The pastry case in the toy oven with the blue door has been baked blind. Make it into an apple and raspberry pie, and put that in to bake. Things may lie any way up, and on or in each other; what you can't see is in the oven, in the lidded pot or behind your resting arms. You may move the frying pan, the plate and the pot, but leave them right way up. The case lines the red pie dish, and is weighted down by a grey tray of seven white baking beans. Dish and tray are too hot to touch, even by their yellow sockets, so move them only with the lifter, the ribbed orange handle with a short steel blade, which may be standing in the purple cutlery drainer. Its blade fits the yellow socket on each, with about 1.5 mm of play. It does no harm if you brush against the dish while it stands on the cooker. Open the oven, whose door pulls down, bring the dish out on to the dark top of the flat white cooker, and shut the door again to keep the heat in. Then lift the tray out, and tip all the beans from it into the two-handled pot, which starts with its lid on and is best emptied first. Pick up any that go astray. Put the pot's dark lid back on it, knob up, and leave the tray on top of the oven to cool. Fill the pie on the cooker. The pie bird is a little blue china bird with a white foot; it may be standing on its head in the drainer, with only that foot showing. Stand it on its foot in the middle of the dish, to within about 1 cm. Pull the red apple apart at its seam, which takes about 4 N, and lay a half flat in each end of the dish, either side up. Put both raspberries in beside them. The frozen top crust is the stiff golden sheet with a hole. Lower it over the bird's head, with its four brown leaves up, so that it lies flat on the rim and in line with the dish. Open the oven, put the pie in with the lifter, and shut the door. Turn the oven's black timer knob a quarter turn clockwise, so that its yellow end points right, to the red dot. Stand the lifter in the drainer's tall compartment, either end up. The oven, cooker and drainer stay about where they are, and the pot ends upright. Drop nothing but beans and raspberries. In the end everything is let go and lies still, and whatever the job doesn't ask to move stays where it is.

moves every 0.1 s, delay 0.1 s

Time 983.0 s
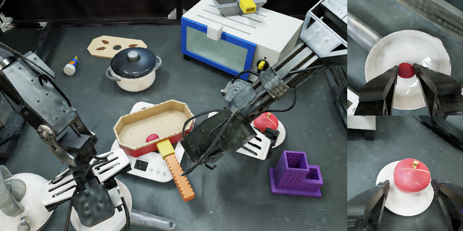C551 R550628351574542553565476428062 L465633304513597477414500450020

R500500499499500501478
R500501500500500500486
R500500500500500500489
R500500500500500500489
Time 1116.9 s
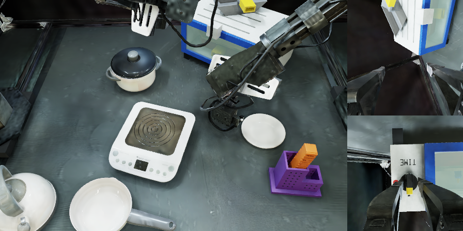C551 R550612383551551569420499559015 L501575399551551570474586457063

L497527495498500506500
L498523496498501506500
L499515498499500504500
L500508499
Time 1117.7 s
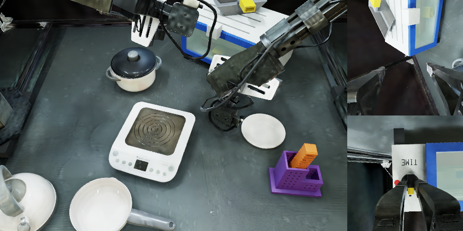C551 R550612383551551569420499560009 L501582398548555569469584455062

hold
R499500501505500504500
R499500501509501508500
R499500501513501512500
R499500501515501514500
R499499501516502515500
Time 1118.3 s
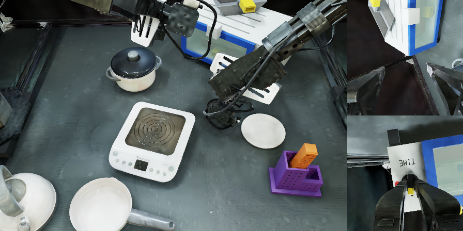C551 R550612383548549573423483561009 L501582398548555569469584455062

R499499500516503515500
R499500501515504515500
R499500500514505515500
R499499500513505516500
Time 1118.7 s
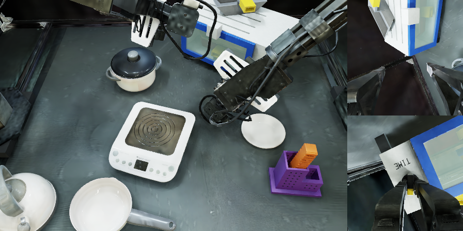C551 R550613384544544579433457561010 L501582398548555569469584455062

R499500500513505517500
R500500499513506517500
R500500499513506517500
R500500499512506517500
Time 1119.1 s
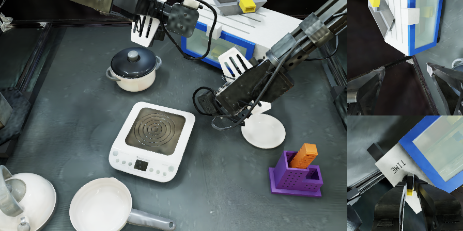C551 R550613384541540582450435557010 L501582398548555569469584455062

R500500499512505517500
R501500499511505517500
R501500499511506518500
R500500498511505519500
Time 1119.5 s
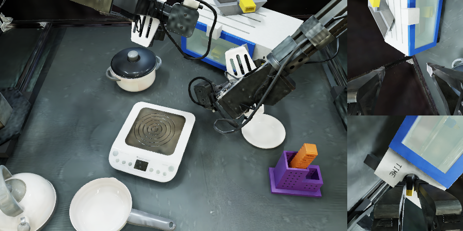C551 R550613384539538584470419550011 L501582398548555569469584455062

R500500498512505519500
R500501498512504518500
R501501498512504518500
R501501498513503518500
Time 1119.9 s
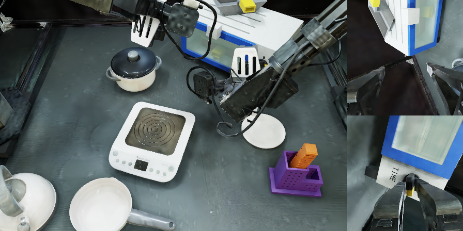C551 R549613384537534586494408539011 L501582398548555569469584455062

R501501498513503518500
R501501498512503515500
R501502498511503514500
R501502498507501508500
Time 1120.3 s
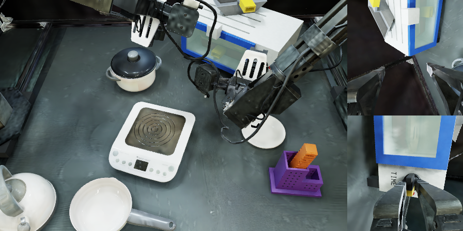C551 R549612384534528590515404525011 L501582398548555569469584455062

R501502498503500504500
R501502498
R501502498
R501503498
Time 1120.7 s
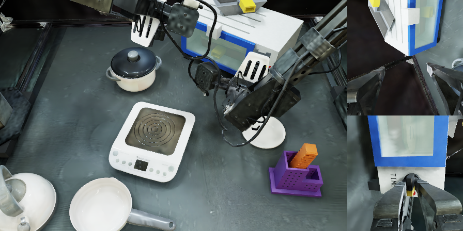C551 R549612384534526590520404520011 L501582398548555569469584455062

R501503498
R501502498500500500517
R502502498500500500517
R501501498500500500512
